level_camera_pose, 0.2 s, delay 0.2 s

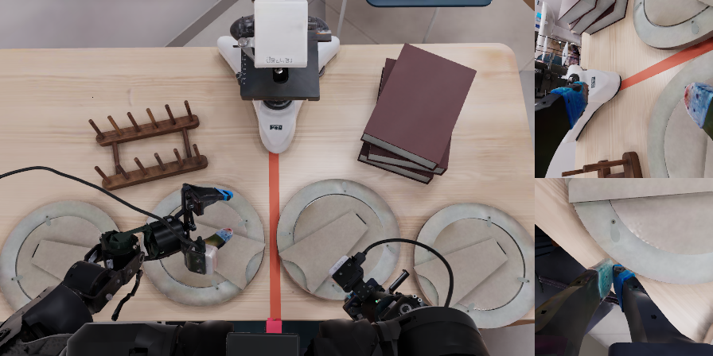R 140 942 111, -26 93 26, 72 0 70, 0. L -78 879 251, 82 38 43, -5 79 -61, 76. Camera 998, -1 94 34, 100 1 0
R535736278474593526572500570000 L480720313582538543495579439076

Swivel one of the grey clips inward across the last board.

R535735278474593527572500570000 L471719312573533560523571434082
